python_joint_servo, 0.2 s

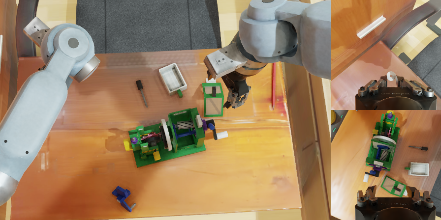R joints 29 50 -89 94 18 -20 -46, 442 -133 155, 1 17 -99, 91 41 8, 67. L joints 29 -73 5 -71 -93 15 -80, 559 242 57, 28 29 -92, 72 -69 0, 20. Camera 102 -2 1099, 31 -2 -95, -5 -100 0
right.servo_j([0.504, 0.864, -1.551, 1.642, 0.321, -0.355, -0.802])
right.gripper.move(0.067)
left.servo_j([0.508, -1.280, 0.089, -1.242, -1.619, 0.256, -1.391])
left.gripper.move(0.020)

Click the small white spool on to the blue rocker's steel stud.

right.servo_j([0.444, 0.851, -1.498, 1.697, 0.436, -0.484, -0.734])
right.gripper.move(0.049)
left.gripper.move(0.009)
